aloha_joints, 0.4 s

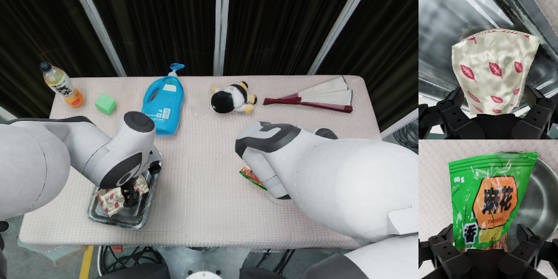R joints 31 14 -17 -151 64 166 -60, 422 -189 26, 13 18 -97, -53 -82 -22, 85. L joints 12 10 -18 -152 29 135 -23, 316 260 32, -33 34 -88, -81 -59 7, 85. Camera 181 -10 849, 36 1 -93, 4 -100 1
[0.207, 0.166, -0.321, -2.653, 0.515, 2.348, -0.394, 1.00, 0.544, 0.245, -0.304, -2.628, 1.123, 2.904, -1.047, 1.00]

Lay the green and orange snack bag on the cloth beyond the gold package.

[0.207, 0.166, -0.321, -2.656, 0.515, 2.349, -0.395, 1.00, 0.544, 0.224, -0.305, -2.640, 1.123, 2.903, -1.046, 1.00]
